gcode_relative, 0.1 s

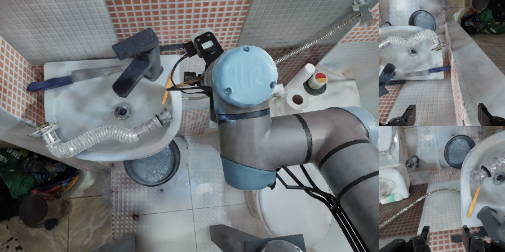R 464 -144 202, 42 -3 -90, 15 99 4, 50. L 378 345 432, 50 -1 -86, 2 100 1, 88. Camera 190 -33 776, 28 -8 -96, -11 -99 5

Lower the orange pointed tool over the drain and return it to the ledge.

T1 G91 G1 X6.1 Y13.4 Z-21.3 A0.2 B0.3 C-0.1 S50.6
